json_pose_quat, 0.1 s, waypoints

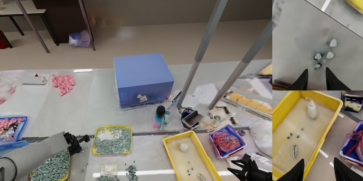R 306 -424 201, 51 47 -72, 68 -73 0, 45. L 446 477 25, 1 0 -100, -84 -54 -1, 27. Base. Camera 160 62 995, 64 1 -76, -1 -100 -2
{"right": {"position": [0.306, -0.424, 0.201], "rotation": [0.137, -0.863, -0.337, -0.349], "gripper": 0.045}, "left": {"position": [0.446, 0.477, 0.025], "rotation": [0.004, -0.878, 0.478, -0.006], "gripper": 0.027}, "base": [0.000, 0.000, 0.000]}

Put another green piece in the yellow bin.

{"right": {"position": [0.306, -0.423, 0.201], "rotation": [0.138, -0.863, -0.335, -0.351]}, "left": {"position": [0.447, 0.477, 0.023], "rotation": [0.006, -0.879, 0.477, -0.003], "gripper": 0.028}}
